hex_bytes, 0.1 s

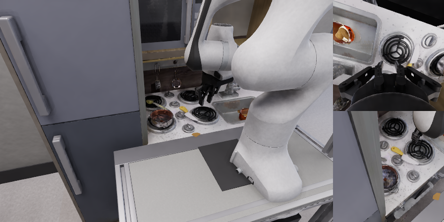R 178 463 756, -5 99 10, -85 2 -53, 38. Camera 588, 0 57 82, 100 0 0

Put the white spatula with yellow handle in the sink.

7B488F7F97FB7D28248DF
